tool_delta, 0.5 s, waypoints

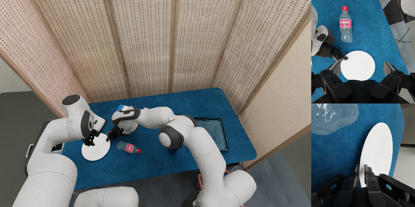R -382 1069 509, -67 64 -39, -55 -77 -32, 10. L -348 789 390, 0 100 -1, -32 -1 -95, 85. Camera 1099, -2 79 62, 100 3 0

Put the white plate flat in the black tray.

R501522485501502499490 L500500500
